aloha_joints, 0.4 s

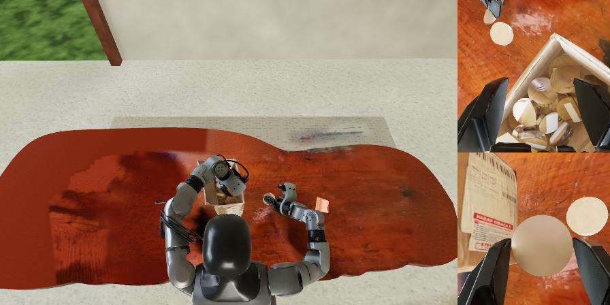R joints -34 -43 -6 4 91 66 -12, 335 -152 107, 60 50 -62, 7 -81 -58, 49. L joints -117 32 -107 45 -47 -22 -74, 336 -12 194, -8 -41 -91, -66 70 -26, 56. Camera -127 -7 1117, 57 2 -82, 2 -100 -2
[-2.050, 0.556, -1.865, 0.791, -0.828, -0.379, -1.298, 0.68, -0.598, -0.751, -0.106, 0.067, 1.590, 1.145, -0.209, 0.60]

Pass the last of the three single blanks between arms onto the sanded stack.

[-2.088, 0.539, -1.916, 0.769, -0.759, -0.357, -1.309, 0.67, -0.661, -0.736, -0.046, 0.016, 1.618, 1.180, -0.462, 0.52]
